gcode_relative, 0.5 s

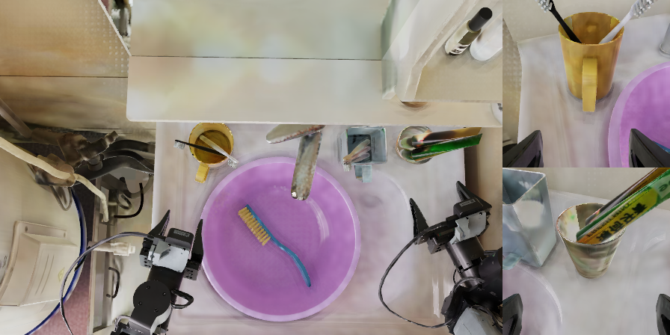R 421 -335 80, 90 33 -28, 35 -93 3, 90. L 367 129 109, 92 -21 -32, -25 -97 -7, 57. Camera 290 -2 1139, 17 1 -99, 1 -100 -1

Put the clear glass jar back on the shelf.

T1 G91 G1 X36.9 Y10.9 Z-9.7 A0.6 B-3.1 C0.0 S89.9
T2 G91 G1 X0.0 Y0.0 Z0.0 A0.0 B0.0 C0.0 S57.7
